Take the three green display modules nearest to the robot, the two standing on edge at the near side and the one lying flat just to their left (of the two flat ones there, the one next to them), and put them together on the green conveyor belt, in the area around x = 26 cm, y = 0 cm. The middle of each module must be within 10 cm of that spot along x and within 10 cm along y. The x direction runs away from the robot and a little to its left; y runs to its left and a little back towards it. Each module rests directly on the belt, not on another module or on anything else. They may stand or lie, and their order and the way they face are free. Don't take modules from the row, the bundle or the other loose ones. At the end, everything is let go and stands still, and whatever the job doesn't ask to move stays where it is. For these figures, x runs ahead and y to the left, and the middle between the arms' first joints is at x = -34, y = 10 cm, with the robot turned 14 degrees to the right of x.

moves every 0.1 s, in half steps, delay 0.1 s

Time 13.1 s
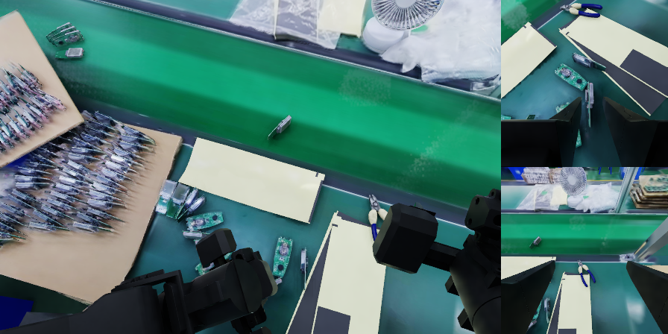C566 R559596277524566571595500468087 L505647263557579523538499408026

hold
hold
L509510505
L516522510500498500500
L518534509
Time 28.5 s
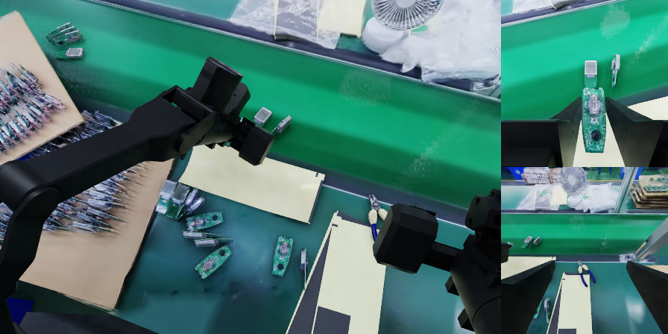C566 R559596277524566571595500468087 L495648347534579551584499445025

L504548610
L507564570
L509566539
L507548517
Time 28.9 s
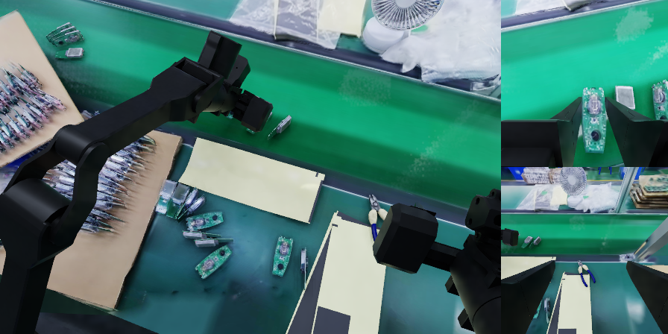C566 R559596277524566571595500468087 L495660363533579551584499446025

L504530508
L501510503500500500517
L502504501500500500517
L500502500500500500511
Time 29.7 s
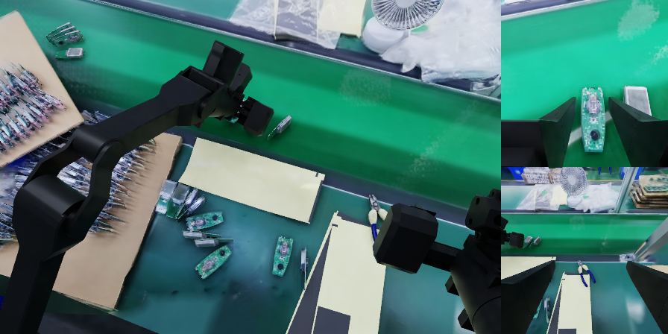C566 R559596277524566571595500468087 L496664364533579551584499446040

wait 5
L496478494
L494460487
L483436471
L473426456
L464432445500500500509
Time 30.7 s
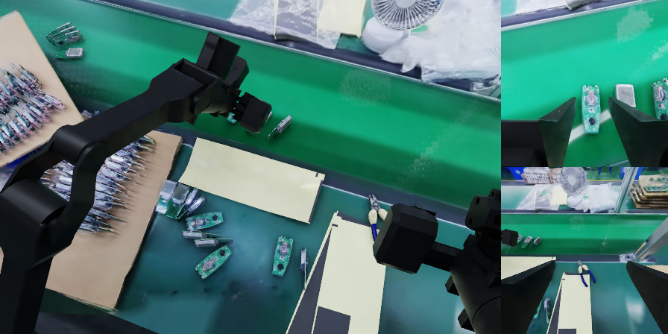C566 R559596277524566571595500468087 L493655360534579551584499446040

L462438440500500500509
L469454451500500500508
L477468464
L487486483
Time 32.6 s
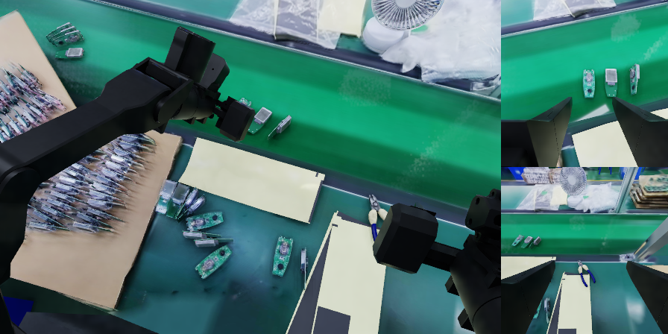C566 R559596277524566571595500468087 L486642349534579551584499446050

done
